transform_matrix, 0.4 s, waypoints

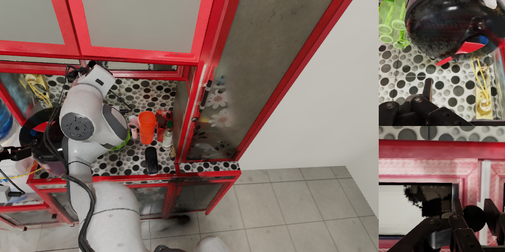R 643 154 577, 96 7 -28, -8 100 -1, 28. L 417 379 436, 70 -6 -71, 9 100 0, 88. Camera -2 -12 1095, 59 -21 -78, -13 -98 17
right matrix: -0.275 -0.078 0.958 0.643 -0.030 0.997 0.073 0.154 -0.961 -0.009 -0.277 0.577; gripper: 0.028
left matrix: -0.706 0.088 0.703 0.417 0.061 0.996 -0.063 0.379 -0.706 -0.001 -0.709 0.436; gripper: 0.088

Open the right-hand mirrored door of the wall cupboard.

right matrix: -0.265 -0.284 0.921 0.575 -0.081 0.959 0.272 0.136 -0.961 -0.003 -0.278 0.582; gripper: 0.000
left matrix: -0.706 0.087 0.703 0.417 0.060 0.996 -0.063 0.379 -0.706 -0.003 -0.709 0.436
